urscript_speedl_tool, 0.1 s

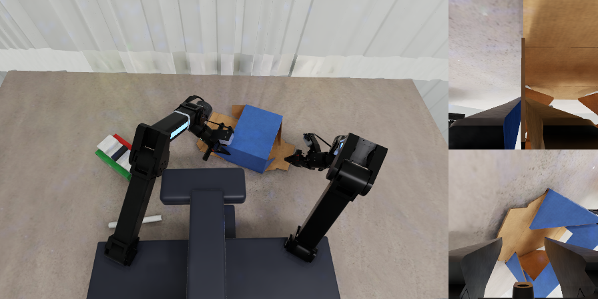R 265 885 451, -67 66 33, -74 -65 -19, 55. L 22 876 478, 70 65 -29, 38 1 93, 2. Camera 945, 1 87 49, 100 -1 0

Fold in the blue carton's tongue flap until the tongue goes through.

speedl(in_tool([0.024, -0.015, 0.006, 0.07, 0.20, 1.19]), a=5) # right
rq_move(103) # right
speedl(in_tool([0.000, 0.000, 0.000, 0.00, 0.00, 0.00]), a=5) # left
rq_move(254) # left
